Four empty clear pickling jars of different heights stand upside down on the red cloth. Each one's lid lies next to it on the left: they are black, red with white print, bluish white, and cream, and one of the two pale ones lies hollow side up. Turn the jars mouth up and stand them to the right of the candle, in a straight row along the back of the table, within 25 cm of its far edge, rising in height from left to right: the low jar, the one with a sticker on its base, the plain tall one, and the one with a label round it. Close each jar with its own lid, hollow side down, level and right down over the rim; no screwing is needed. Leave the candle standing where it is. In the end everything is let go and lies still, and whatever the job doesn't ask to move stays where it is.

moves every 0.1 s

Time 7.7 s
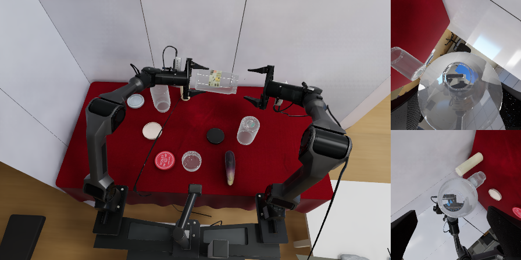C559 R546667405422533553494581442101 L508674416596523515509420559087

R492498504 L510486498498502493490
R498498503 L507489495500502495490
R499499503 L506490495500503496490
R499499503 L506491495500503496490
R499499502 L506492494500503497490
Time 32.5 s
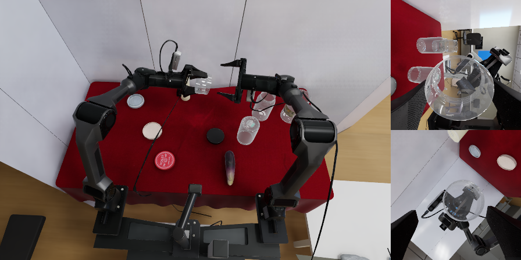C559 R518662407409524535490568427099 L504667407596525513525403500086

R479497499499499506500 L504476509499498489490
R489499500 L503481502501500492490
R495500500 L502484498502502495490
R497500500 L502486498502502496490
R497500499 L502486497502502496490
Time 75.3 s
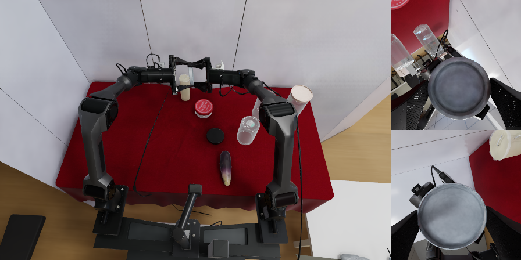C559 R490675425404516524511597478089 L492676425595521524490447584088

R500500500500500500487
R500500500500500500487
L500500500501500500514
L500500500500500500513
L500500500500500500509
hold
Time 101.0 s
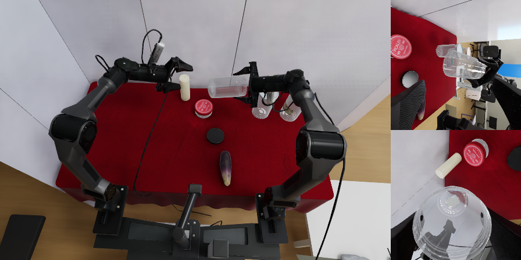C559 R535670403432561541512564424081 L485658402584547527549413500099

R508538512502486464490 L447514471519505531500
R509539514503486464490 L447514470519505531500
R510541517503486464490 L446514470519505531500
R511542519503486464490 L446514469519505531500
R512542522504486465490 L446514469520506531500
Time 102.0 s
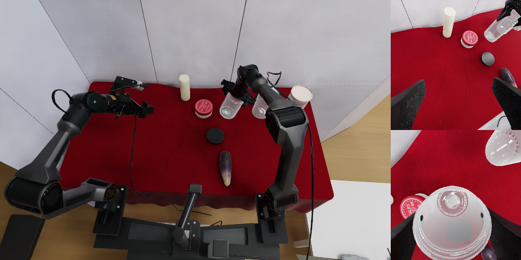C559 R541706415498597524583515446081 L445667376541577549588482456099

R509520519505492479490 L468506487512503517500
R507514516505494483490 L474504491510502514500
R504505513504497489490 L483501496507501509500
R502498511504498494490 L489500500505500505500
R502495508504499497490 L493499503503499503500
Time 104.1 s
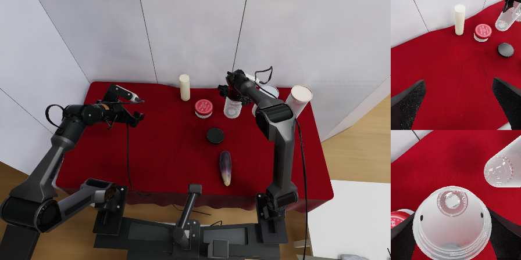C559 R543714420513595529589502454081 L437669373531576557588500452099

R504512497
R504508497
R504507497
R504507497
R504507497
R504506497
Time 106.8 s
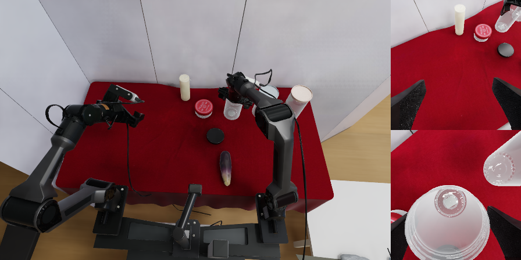C559 R544716419514595527588500453099 L437669373531576557588500452099

R495464495501499501500
R494454493500497501500
R486461484500486498500
R480472475499475496500
R470492461499468494500
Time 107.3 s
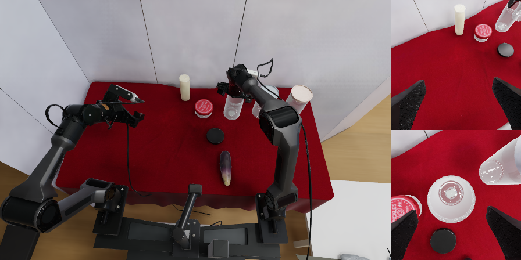C559 R540702414512595529595498467099 L437669373531576557588500452099

R465508451498466494500
R461526446498473497500
R462537447498480499500
R467547452498491503500
R471552457498499505500
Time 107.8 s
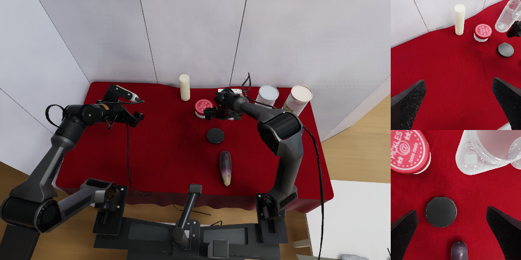C559 R525715393506596526600495497099 L437669373531576557588500452099

R478550467498505506500
R483548475498507506500
R490540487499505504500
R496533495500503502500
R498520499
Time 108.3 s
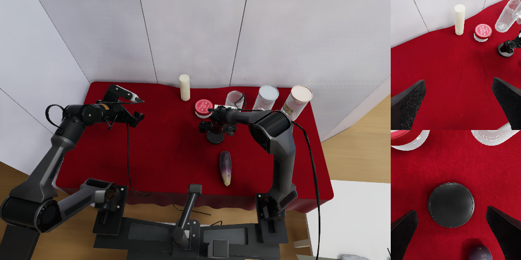C559 R520730386502597524599500489099 L437669373531576557588500452099

R499511499
R500506499
R500505498
R500505498
R500505498
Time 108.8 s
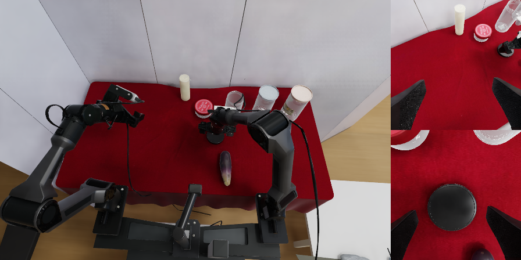C559 R520732386502597525599501490099 L437669373531576557588500452099

R500504498
R501502498
R500501498
hold
hold
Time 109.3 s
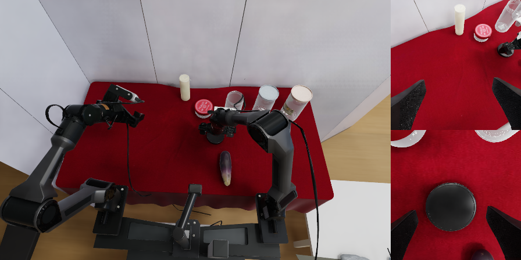C559 R520733386502597524599500490099 L437669373531576557588500452099

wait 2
R499504500
R498508500
R499512501
R501515502
R502514502
R502513502
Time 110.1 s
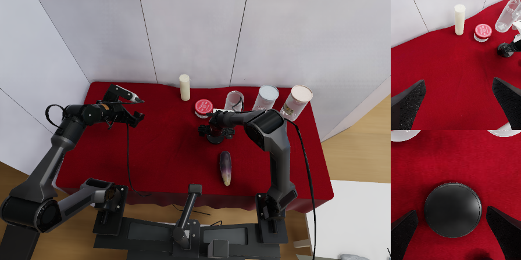C559 R520737386502597524600500491099 L437669373531576557588500452099

R502511503
R502509503
R502506502
R502503502
R502501502
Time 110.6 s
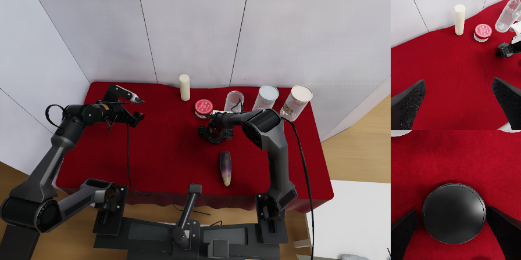C559 R519740386502597524600500491099 L437669373531576557588500452100

R502500502
R502500502
R503500501
R502500501
R502500501
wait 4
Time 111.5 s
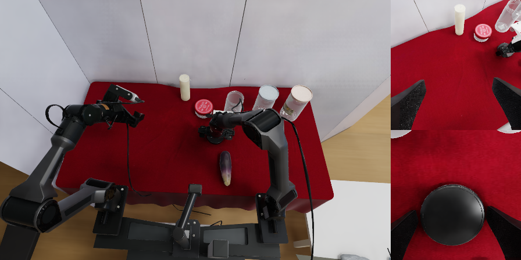C559 R520740386502597524600500490099 L437669373531576557588500452099

R500500500500500500473
R500500500500500500473
R500500500500500500485
R500500500500500500487
R500500500500500500487
R500500500500500500487
R500491500
R500483500
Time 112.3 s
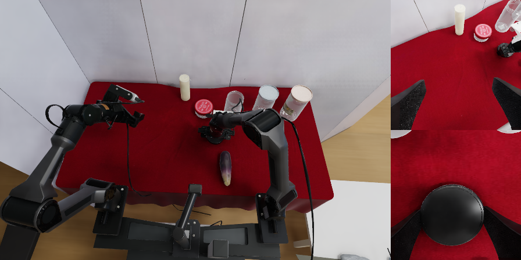C559 R520740386502597524600500491085 L437669373531576557588500452100

R501466497501498500490
R501453495502496501490
R510439499505494501490
R519433502506493500490
R531435513508493499490
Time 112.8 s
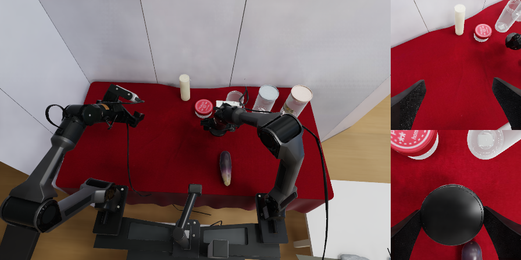C559 R523719387499595531600502497085 L437669373531576557588500452099

R539439524510493499490
R544452536511494499490
R544460545512495500490
R534474547511496501490
R523484546511497501490
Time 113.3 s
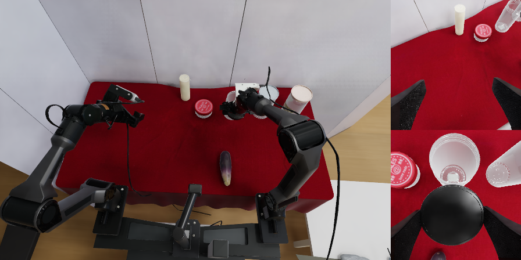C559 R542704401500591542600499502085 L437669373531576557588500452100

R509494538508498502490
R500503530505498501490
R496502519503498501490
R495498512
R495495508
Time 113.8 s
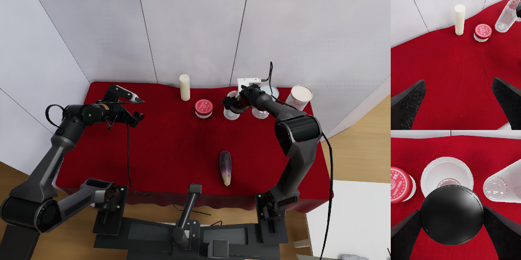C559 R544706408499589545600499504085 L437669373531576557588500452100

R496494507
R496494506
R496494506
R497495504
R498497503
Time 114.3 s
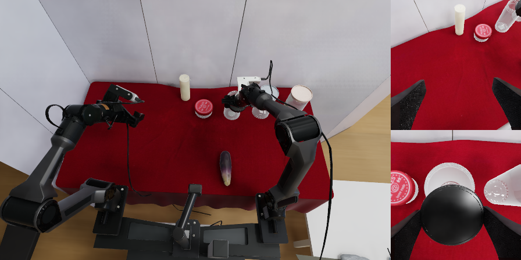C559 R543705410498588547600500505085 L437669373531576557588500452100

R499498501
hold
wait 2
R499501507
R498502514
R498502519
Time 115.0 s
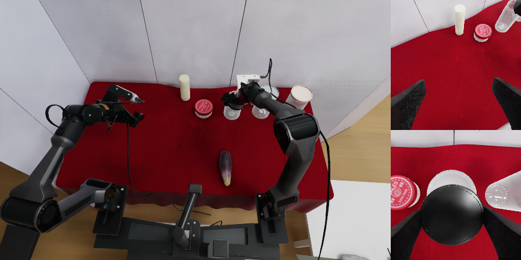C559 R542705413497587548600501505085 L437669373531576557588500452100

R499502520
R500502518
R501502516
R501503510495501499490
R502504506492501499490
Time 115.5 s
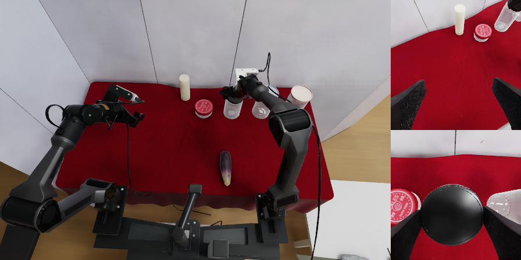C559 R542704421497587548600501505085 L437669373531576557588500452100

R502505501490501499490
R502506499489500499490
R502507497489500499490
R502506497489500498490
R502506497489500498490
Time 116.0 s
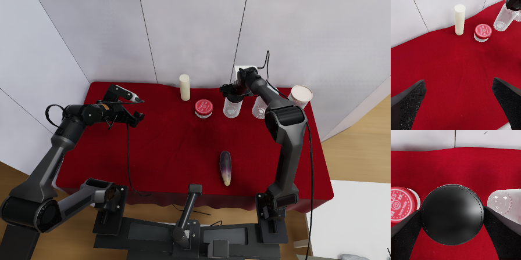C559 R542706423497593537600501504085 L437669373531576557588500452100

R502506497489500498490
R502507495490500499490
R502508494490500499490
R502508493492500499490
R502507493495500499490
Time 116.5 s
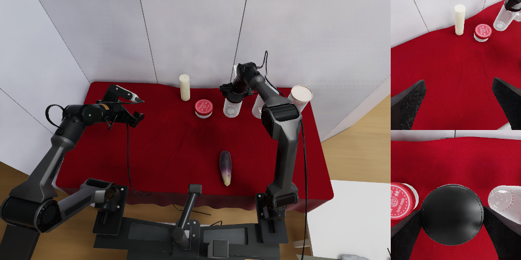C559 R542708423498596527600501505085 L437669373531576557588500452100

R502505494497500499490
R502503495
R502503495
R502503494
R501504494
R502503495
R502503495
R501502497
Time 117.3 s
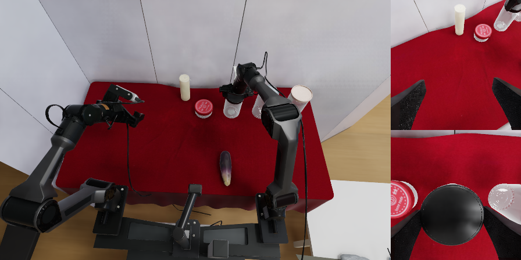C559 R542709422498597526600501505085 L437669373531576557588500452100

R501501497
R501501498
R501501498
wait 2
R500501500500500500515
R500501500500500500515
R500500500500500500511
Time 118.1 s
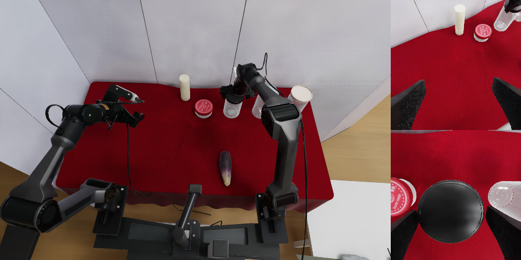C559 R542709421498597524600501505097 L437669373531576557588500452100

R499498502
R499498503
R499498503
R499498503
R499490501
R498481499
R501467495504500500500
R504455492508500501500
R513446482511501500500
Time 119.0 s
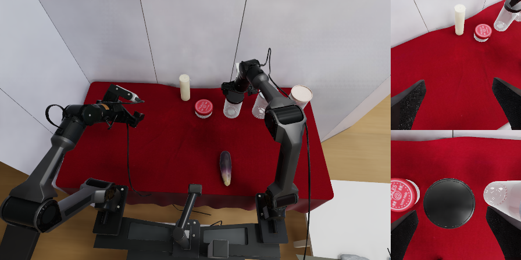C559 R544699419498596529600501504098 L437669373531576557588500452100

R521446471512501499500
R529449463513501499500
R533451459513500499500
R535456454512500499500
R537460452512500499500
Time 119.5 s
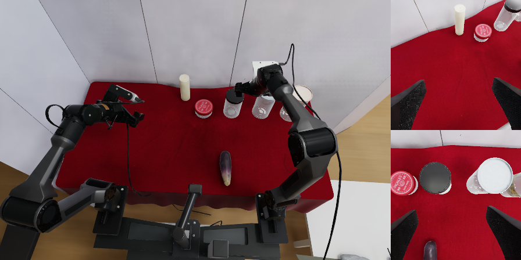C559 R555679401499590543600500502098 L437669373531576557588500452100

R537464449512499500500
R536466448512499500500
R531469447513499501500
R526472446513499502500
R519478452513499502500
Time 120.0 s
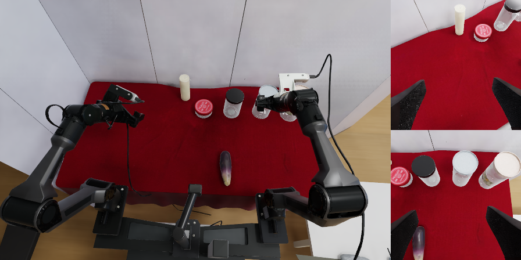C559 R567666380500583556600499502098 L437669373531576557588500452100

R514482458512499502500
R508488468509499502500
R505492476507498501500
R502496486504498501500
R500499494
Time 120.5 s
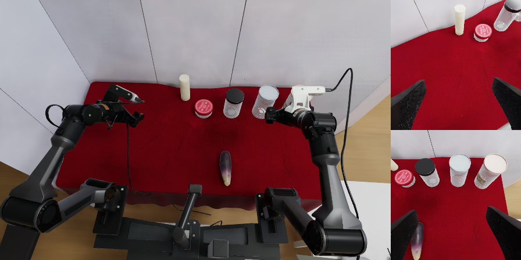C559 R572660367498575566600500502098 L437669373531576557588500452100

R499501498
R499502499
R499502499
R499501499
hold
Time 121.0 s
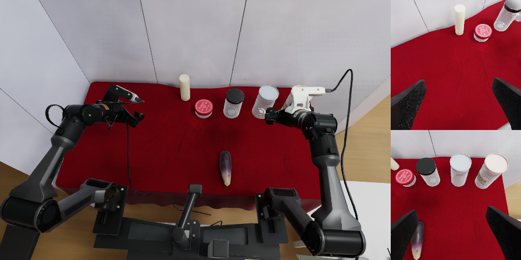C559 R571660367498575566600501503098 L437669373531576557588500452100

hold
hold
hold
hold
hold
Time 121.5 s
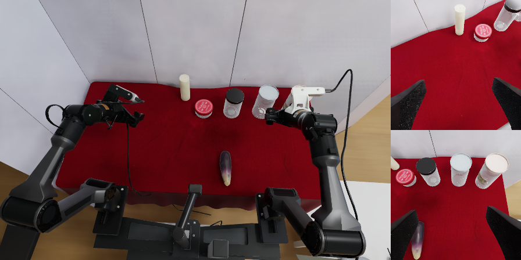C559 R571660367497575566600501503098 L437669373531576557588500452100

hold
hold
hold
hold
hold
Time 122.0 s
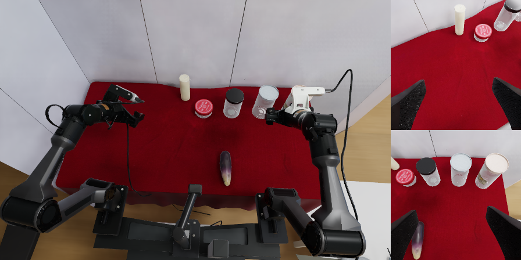C559 R571660367497575566600501503098 L437669373531576557588500452100

hold
hold
hold
hold
hold
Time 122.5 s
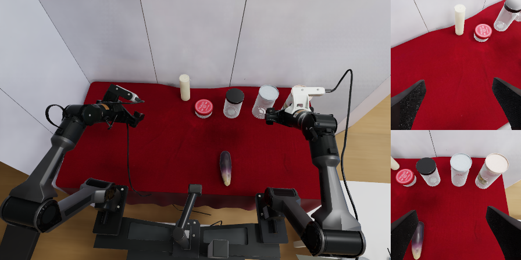C559 R571660367497575566600501503098 L437669373531576557588500452100

done
